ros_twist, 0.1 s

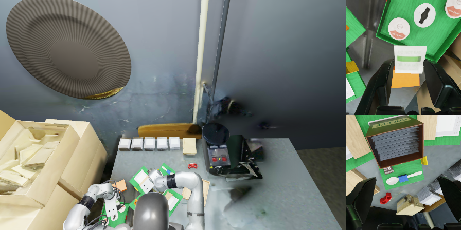R 281 14 166, 27 -1 -96, 74 64 20, 81. L 190 249 100, -4 1 -100, -27 96 2, 37. Camera -50 -46 1071, 66 -4 -75, -4 -100 1

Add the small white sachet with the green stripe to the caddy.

right_twist: {linear: {x: 0.003, y: -0.055, z: 0.036}, angular: {x: 0.94, y: 0.40, z: -0.39}}
right_gripper: {position: 0.082}
left_twist: {linear: {x: 0.084, y: -0.203, z: 0.144}, angular: {x: -0.07, y: -0.20, z: 0.34}}
left_gripper: {position: 0.000}
